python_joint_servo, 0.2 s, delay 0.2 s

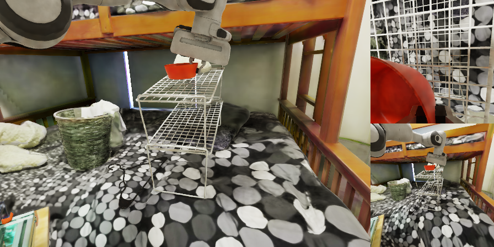R joints 10 31 -4 -57 15 79 9, 655 131 466, -19 20 -96, 66 -70 -27, 7. Camera 251 -450 491, 50 82 -30, 85 -53 -4
arm.servo_j([0.170, 0.534, -0.075, -1.003, 0.261, 1.371, 0.163])
arm.gripper.move(0.007)

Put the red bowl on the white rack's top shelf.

arm.servo_j([0.190, 0.471, -0.076, -1.187, 0.251, 1.501, 0.144])
arm.gripper.move(0.002)
